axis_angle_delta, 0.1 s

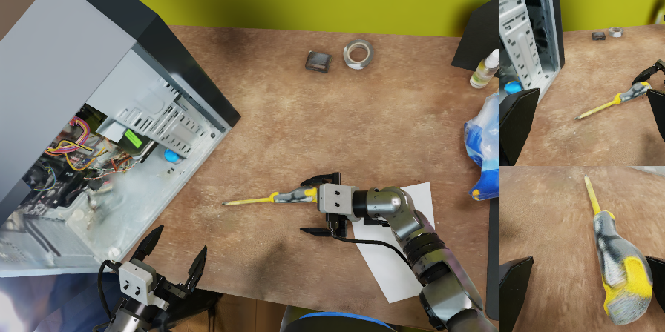R 245 100 19, -3 93 -36, 100 3 0, 82. L 161 283 185, 90 -34 -28, -35 -94 3, 82. Camera 149 1 866, 19 24 -95, 6 -97 -24

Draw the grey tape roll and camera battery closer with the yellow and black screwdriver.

right position: -0.1 -0.1 -0.2; rotation: -0.46 0.89 -0.02 0.6
